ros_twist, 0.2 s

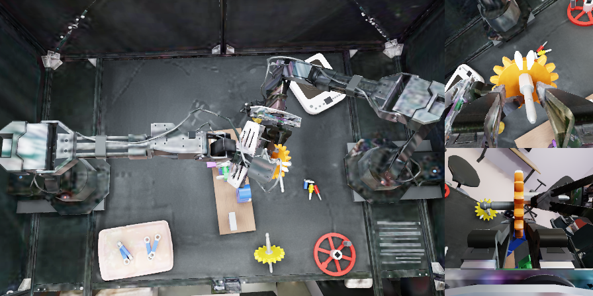R 22 -109 232, -96 18 -19, 3 80 61, 10. L -1 -100 267, -3 -79 -62, -86 34 -39, 33. Camera -158 24 1053, 23 -1 -97, -4 -100 0

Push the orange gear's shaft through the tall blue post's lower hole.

right_twist: {linear: {x: 0.000, y: 0.000, z: 0.000}, angular: {x: 0.00, y: 0.00, z: 0.00}}
right_gripper: {position: 0.000}
left_twist: {linear: {x: 0.001, y: -0.020, z: -0.016}, angular: {x: 0.00, y: 0.00, z: 0.00}}
left_gripper: {position: 0.034}
